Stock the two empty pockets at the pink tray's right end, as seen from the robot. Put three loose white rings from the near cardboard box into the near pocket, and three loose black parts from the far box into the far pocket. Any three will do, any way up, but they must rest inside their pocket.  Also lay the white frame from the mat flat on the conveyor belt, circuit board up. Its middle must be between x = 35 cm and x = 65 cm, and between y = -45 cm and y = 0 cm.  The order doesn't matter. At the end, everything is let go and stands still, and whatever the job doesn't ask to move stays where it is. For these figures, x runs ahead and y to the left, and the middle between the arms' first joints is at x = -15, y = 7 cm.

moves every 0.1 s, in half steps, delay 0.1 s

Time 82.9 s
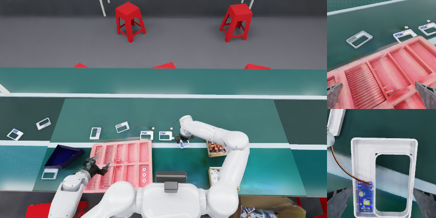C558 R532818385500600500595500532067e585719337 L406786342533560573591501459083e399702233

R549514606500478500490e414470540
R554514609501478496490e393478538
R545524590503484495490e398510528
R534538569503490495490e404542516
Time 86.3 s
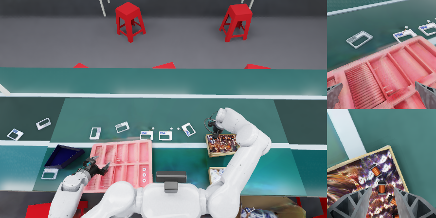C558 R584806389497600502540500592024e591689330 L406786342533560573591501459083e399702233

R518512490498498494500
R507506496e508508497
Re508506497
R499502496
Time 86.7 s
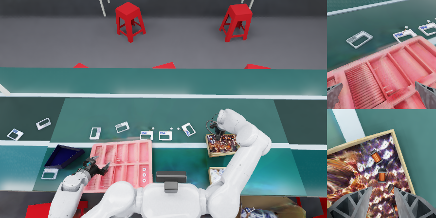C558 R587807387500600501538499592024e592690330 L406786342533560573591501459083e399702233

R499502496
hold
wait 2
R500516500498494501500
R498532501498488501500
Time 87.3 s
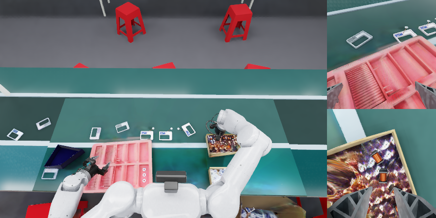C558 R587808387500600500538500593024e592691330 L406786342533560573591501459083e399702233

R500542500500488500500
R498542501500492500500
R500534500
R499526503
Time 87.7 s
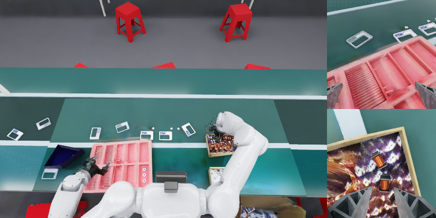C558 R587816386500600499532501595024e591695332 L406786342533560573591501459083e399702233

R499514504
R499508504
R497502505502498499481
R497500503502498499481
